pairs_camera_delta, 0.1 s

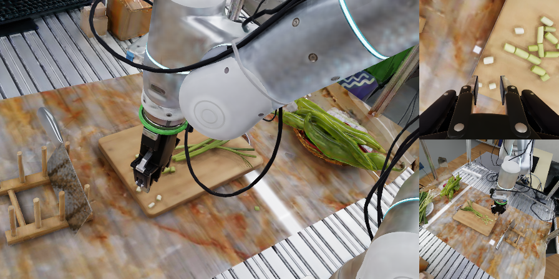R -123 87 908, -23 67 71, 46 -56 69, 28. Camera 793, 24 -67 -70

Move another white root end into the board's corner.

position x=-25 y=-38 z=+26 rotation rx=-0.9 ry=+2.7 rz=+3.5 grip=-1
